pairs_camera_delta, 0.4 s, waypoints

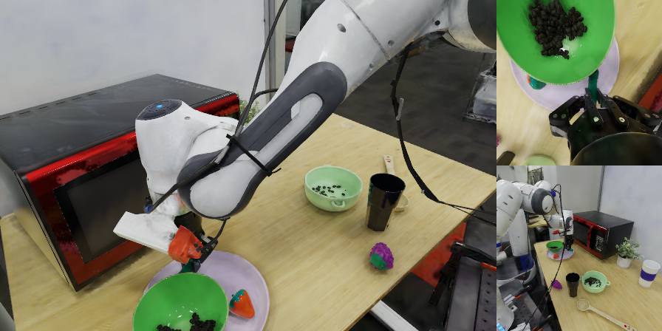R -119 204 661, 3 84 54, -90 -21 38, 21. Camera 565, -2 -84 -54

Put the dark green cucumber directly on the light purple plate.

position x=-4 y=+19 z=+7 rotation rx=+0.0 ry=+0.4 rz=+0.5 grip=-21
